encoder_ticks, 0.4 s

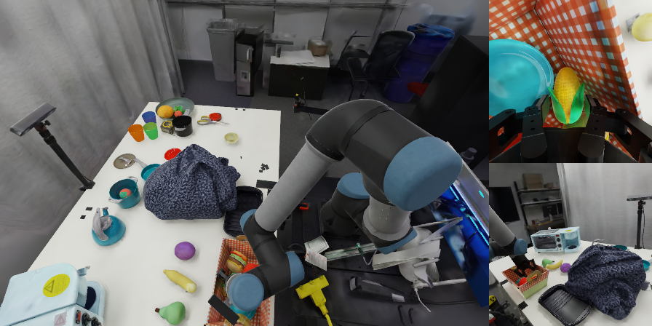R joints -149 -64 125 -152 -111 -29, 386 285 48, 20 -31 -93, 84 -44 32, 44. Camera 316 527 910, 8 -68 -73, -99 -12 0
355,1322,3472,319,782,1715,44

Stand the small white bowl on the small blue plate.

349,1191,3462,465,795,1720,44
